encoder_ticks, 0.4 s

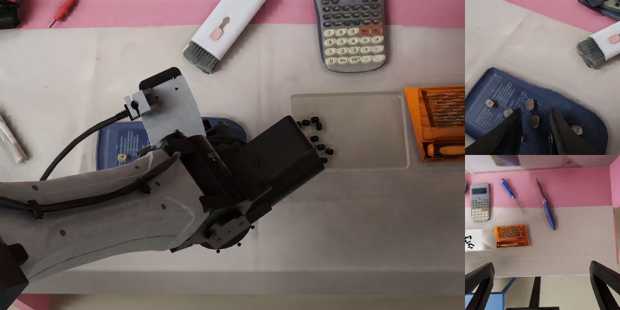R joints -14 77 98 -83 -7 -11, 278 -359 303, 48 1 -87, -2 -100 -2, 98. L joints -55 110 63 -35 -44 -80, 294 87 28, 62 31 -72, 46 -89 2, 30. Camera -6 -1 835, 34 3 -94, 1 -100 -3
1890,2928,3168,1103,1968,1921,98,1419,3305,2769,1649,1553,1140,30

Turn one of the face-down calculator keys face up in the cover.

1890,2928,3168,1103,1968,1921,98,1430,3326,2796,1632,1530,1104,30
